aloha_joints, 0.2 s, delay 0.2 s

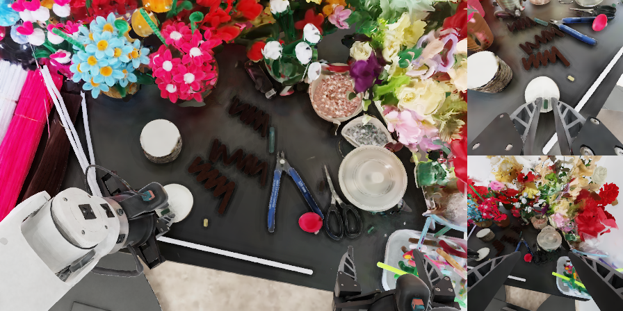R joints -138 -78 86 -108 7 4 1, 241 -187 170, 79 15 -60, 15 -99 -5, 82. L joints 100 -68 -62 -73 8 19 -22, 272 118 17, 32 -38 -87, -76 -65 0, 15. Camera 108 -21 1059, 25 5 -97, 18 -98 0
[1.747, -1.191, -1.076, -1.274, 0.148, 0.336, -0.380, 0.19, -2.417, -1.359, 1.502, -1.885, 0.128, 0.075, 0.011, 1.00]

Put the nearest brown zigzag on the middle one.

[1.858, -1.141, -1.151, -1.453, 0.100, 0.413, -0.357, 0.18, -2.260, -1.339, 1.381, -1.809, 0.021, 0.216, 0.036, 0.60]
